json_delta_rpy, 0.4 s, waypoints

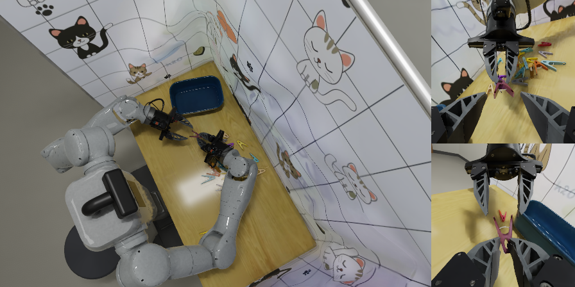R 337 145 98, -35 83 -43, 78 52 36, 14. L 296 187 114, 63 -66 -41, -77 -51 -37, 47. Camera 262 -144 1298, 10 19 -98, 89 -45 0

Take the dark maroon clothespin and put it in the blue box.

{"right": {"position": {"x": 0.0, "y": -0.1, "z": 0.0}, "grip": 0.11}, "left": {"position": {"x": 13.6, "y": -16.8, "z": -8.7}, "rotation": {"roll": -0.3, "pitch": 0.1, "yaw": 0.0}, "grip": 0.59}}
